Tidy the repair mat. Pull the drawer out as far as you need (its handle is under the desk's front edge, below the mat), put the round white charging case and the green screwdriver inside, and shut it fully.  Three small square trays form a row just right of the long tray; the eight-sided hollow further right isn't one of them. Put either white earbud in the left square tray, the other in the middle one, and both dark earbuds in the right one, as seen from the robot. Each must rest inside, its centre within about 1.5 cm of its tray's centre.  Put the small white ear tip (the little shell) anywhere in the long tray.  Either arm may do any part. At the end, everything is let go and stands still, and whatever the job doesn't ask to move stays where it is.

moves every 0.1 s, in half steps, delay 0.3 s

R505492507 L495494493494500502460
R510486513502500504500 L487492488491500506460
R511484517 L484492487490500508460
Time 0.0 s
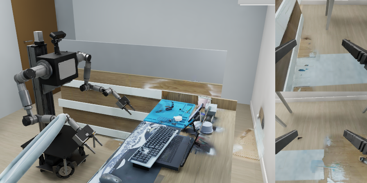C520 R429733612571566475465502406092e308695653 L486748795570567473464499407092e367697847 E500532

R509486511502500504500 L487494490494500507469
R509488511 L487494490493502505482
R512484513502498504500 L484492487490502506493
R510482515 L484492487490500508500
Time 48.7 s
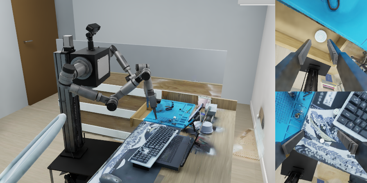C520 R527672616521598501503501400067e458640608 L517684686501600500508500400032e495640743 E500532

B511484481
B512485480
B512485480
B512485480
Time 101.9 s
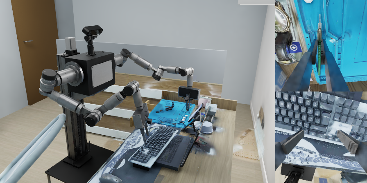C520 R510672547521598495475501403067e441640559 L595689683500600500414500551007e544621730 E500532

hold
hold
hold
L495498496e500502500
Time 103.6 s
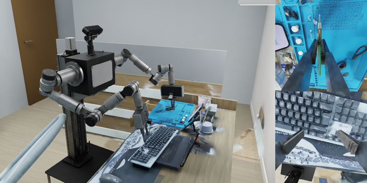C520 R510672547521598496475501403067e441640559 L560677656511599495410512541007e541630722 E500532

hold
hold
hold
B495499506
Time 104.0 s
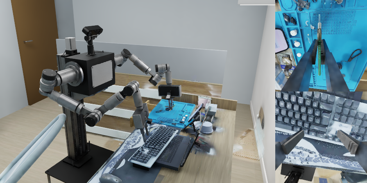C520 R510672547521598496475501403067e441640559 L558677656511599495410512542007e539631721 E500532

B491499511
B486498516
B483498517
B481498519
B481499519
B482499519
B482499519
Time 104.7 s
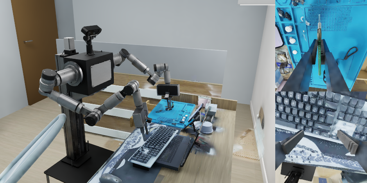C520 R509672552521598496478501402067e440640561 L555677662511599496409512539007e535631726 E500532

B482499519
B482499519
B482499519
B482499519
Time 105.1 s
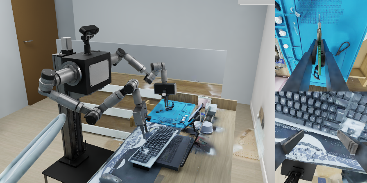C520 R509672558521598497482501402067e439640565 L550677669511599496407512536007e528631733 E500532

B482499519
B482499519
B481499519
B481499519
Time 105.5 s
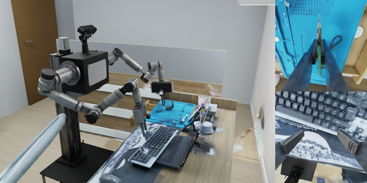C520 R508672564521598498485501401067e438640569 L545677677511599496406512532007e521631739 E500532

B481499519
B482499519
B482498519
B482498519
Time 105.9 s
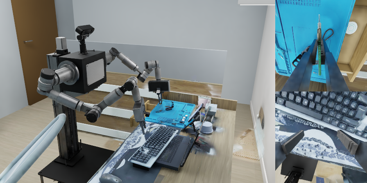C520 R507672570521598498489501401067e437640572 L540677685511599497405512529007e514631746 E500532

B482498519
B482498519
B482498519
B482498519
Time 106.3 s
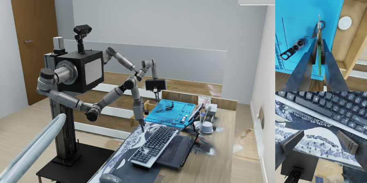C520 R506672576521598499493501400067e436640576 L535677692512599497404512525007e506631752 E500532

B482498519
B482498519
B482498519
B481498519
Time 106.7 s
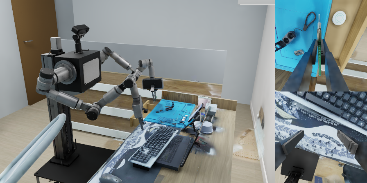C520 R505672582521598500496501400067e435640579 L529677699512599498403512522007e498631758 E500532

B486499513
B491499508
hold
hold
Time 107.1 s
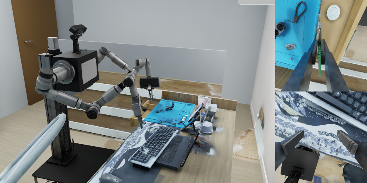C520 R504672588521598501500501400067e434640582 L524677705512599498402512518007e491631763 E500532

hold
hold
L498512501
L499524502
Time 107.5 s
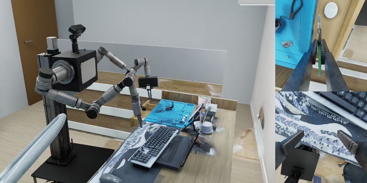C520 R503672589521598501500501400067e433640583 L523677707512599498402512517007e489631765 E500532

L497528505
L497522503
L497524503
L499526504
L497528505
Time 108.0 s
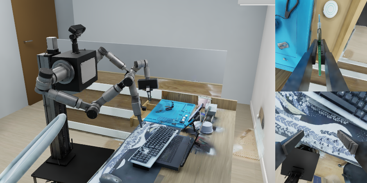C520 R503672589521598501501501400067e433640583 L522682707511599498402512517007e487634766 E500532

L497528505
L497526503
L497526503
L497528503
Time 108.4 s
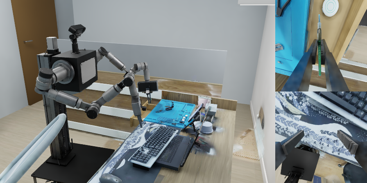C520 R503672589521598501501501400067e433640583 L521687708512599498402512517007e486636767 E500532

L497528503
L499528502
L499526504
L499526504
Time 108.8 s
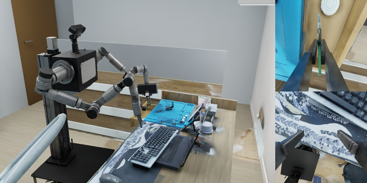C520 R503672589521598501501501400067e433640583 L521693708512599498402512517007e484639769 E500532

L499528502
L498528501
L499528502
L498522501e486518502
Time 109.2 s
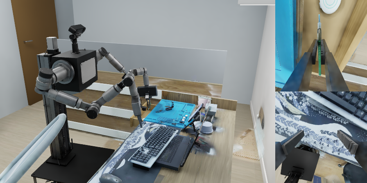C520 R503672589521598501501501400067e433640583 L521698708512599498402512517007e482641770 E500532

L498522501e485520500
L499526502
L498528501
L500528500
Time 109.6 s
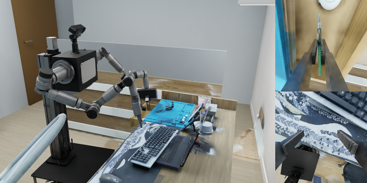C520 R503672589521598501501501400067e433640583 L521704709512599499402512518007e480644770 E500532

L500520500
L498520501
L500524500
L500528500
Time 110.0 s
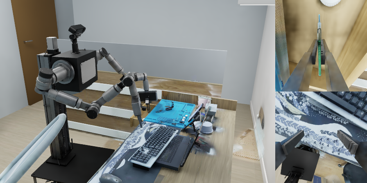C520 R503672589521598501501501400067e433640583 L521709710512599498402512517007e478646770 E500532

L500528500
L498520501e485516498
L498512501e487514497
L499506498498500499514
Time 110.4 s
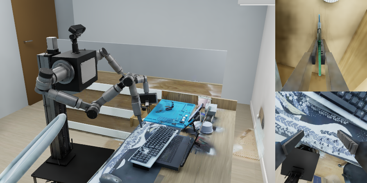C520 R503672589521598501501501400067e433640583 L521714710512599498402512517007e477648770 E500532

L500502500498500499512
L500500500500500500507
hold
hold
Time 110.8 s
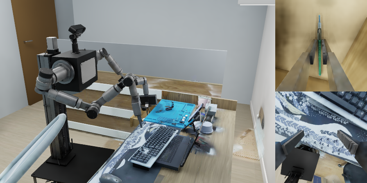C520 R503672589521598501501501400067e433640583 L520717709512599498402512517019e475650770 E500532

hold
L500488500
L500476500
L500470500
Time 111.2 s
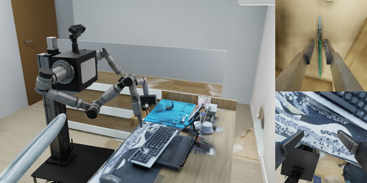C520 R503672589521598501501501400067e433640583 L520717709512599498402512517019e475650770 E500532

L500472500
L500472500
L502472499
L502472499
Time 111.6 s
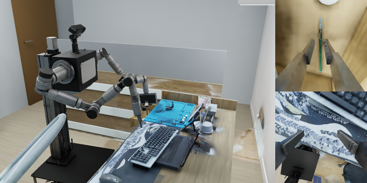C520 R503672589521598501501501400067e433640583 L520712709512599498402512518019e476649770 E500532

L500470500
L501470502
L500472500
L502478499
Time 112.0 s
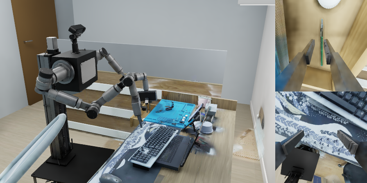C520 R503672589521598501501501400067e433640583 L520706709512599498402512518019e478647769 E500532

L502476499
L500472500
L500470500
L500478500
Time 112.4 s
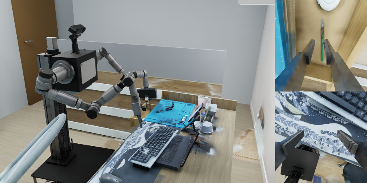C520 R503672589521598501501501400067e433640583 L520700709512599498402512518019e480645769 E500532

L502490499
hold
hold
hold
